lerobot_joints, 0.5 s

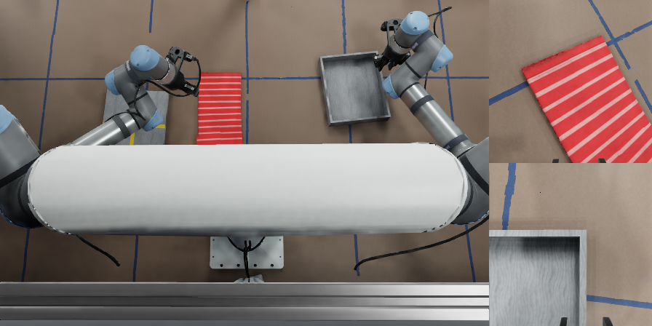R joints 63 -73 82 -74 128 31, 595 -529 92, 0 0 -100, 10 -100 0, 36. L joints -44 -115 -93 -124 -126 -41, 492 199 121, 4 -37 -93, -49 -82 30, 40. Camera -155 -6 1602, 25 1 -97, -1 -100 -1
{"right_j1.pos": 63.0, "right_j2.pos": -72.6, "right_j3.pos": 82.4, "right_j4.pos": -73.7, "right_j5.pos": 128.2, "right_j6.pos": 31.0, "right_grip.pos": 41, "left_j1.pos": -43.6, "left_j2.pos": -114.6, "left_j3.pos": -92.9, "left_j4.pos": -123.5, "left_j5.pos": -126.2, "left_j6.pos": -41.4, "left_grip.pos": 45}

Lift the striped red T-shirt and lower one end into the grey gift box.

{"right_j1.pos": 63.0, "right_j2.pos": -72.6, "right_j3.pos": 82.4, "right_j4.pos": -73.7, "right_j5.pos": 128.2, "right_j6.pos": 31.0, "right_grip.pos": 40, "left_j1.pos": -44.0, "left_j2.pos": -130.9, "left_j3.pos": -76.7, "left_j4.pos": -110.7, "left_j5.pos": -122.4, "left_j6.pos": -2.6, "left_grip.pos": 45}
